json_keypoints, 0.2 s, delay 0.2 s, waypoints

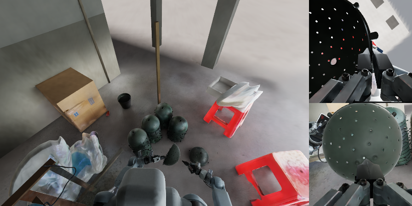R 365 -257 300, 57 81 -10, 78 -58 -23, 0. L 380 -110 356, 10 -97 22, -62 12 77, 5. Camera -42 -58 1530, 66 4 -75, 3 -100 -3
{"right": {"points": [296.2, -354.7, 312.2, 357.3, -251.4, 302.1, 372.9, -263.0, 297.6]}, "left": {"points": [368.4, 6.7, 329.0, 372.2, -108.3, 365.5, 387.9, -111.2, 346.1]}}

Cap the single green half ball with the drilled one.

{"right": {"points": [295.4, -353.9, 311.5, 356.5, -250.7, 301.4, 372.1, -262.3, 296.8]}, "left": {"points": [370.3, 8.8, 330.2, 381.0, -101.7, 376.8, 392.2, -105.6, 360.7]}}
